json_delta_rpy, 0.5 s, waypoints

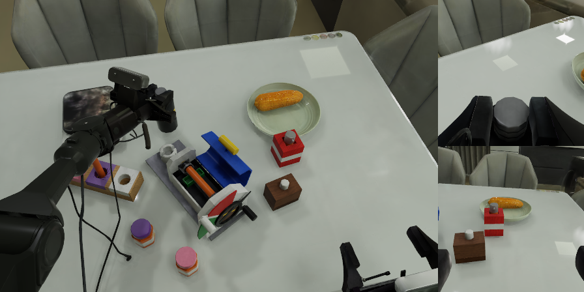R 178 -288 173, 99 3 -15, 4 -100 8, 98. L 602 46 144, 74 -58 -34, -60 -80 3, 26. Camera 13 7 743, 57 -9 -82, -16 -99 0

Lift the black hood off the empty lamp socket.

{"left": {"position": {"x": -2.3, "y": -5.6, "z": -17.9}, "rotation": {"roll": 0.2, "pitch": 0.2, "yaw": -1.2}, "grip": 0.00}}
